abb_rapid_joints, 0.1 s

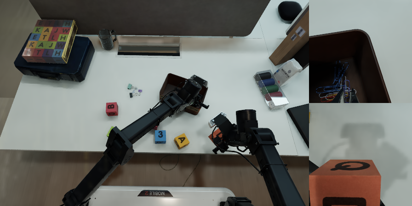R joints 1 74 56 -55 -11 -35, 268 -263 114, 25 20 -95, 61 -79 -1, 44. L joints -47 151 142 -34 -3 -10, 475 -183 86, 51 -50 -70, -60 -79 13, 6. Camera 55 -1 895, 42 2 -91, 3 -100 0
T_ROB_R: MoveAbsJ [1.5,74.1,55.9,-54.8,-11.0,-34.9], vmax, fine, tool0;
T_ROB_R: g_MoveTo 43.8;
T_ROB_L: MoveAbsJ [-46.7,151.0,142.4,-34.1,-3.0,-9.9], vmax, fine, tool0;
T_ROB_L: g_MoveTo 5.6;

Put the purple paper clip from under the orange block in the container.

T_ROB_R: g_MoveTo 39.1;
T_ROB_L: MoveAbsJ [-46.7,151.0,142.5,-33.3,-2.7,-9.9], vmax, fine, tool0;
T_ROB_L: g_MoveTo 0.0;
